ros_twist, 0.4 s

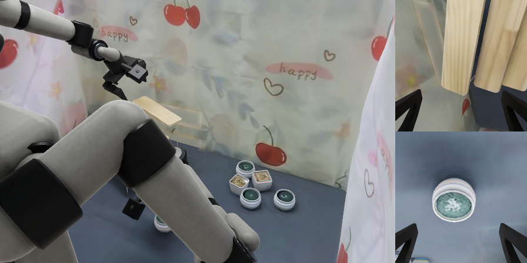R 335 -49 84, 15 -2 -99, 10 99 0, 89. L 560 187 280, 37 -20 -91, -90 17 -40, 89. Camera -208 -458 818, 71 39 -58, 48 -88 0

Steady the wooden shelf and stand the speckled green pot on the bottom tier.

right_twist: {linear: {x: 0.001, y: 0.000, z: 0.001}, angular: {x: 0.00, y: 0.00, z: -0.01}}
right_gripper: {position: 0.089}
left_twist: {linear: {x: 0.063, y: 0.028, z: -0.030}, angular: {x: 0.11, y: 0.05, z: -0.23}}
left_gripper: {position: 0.089}
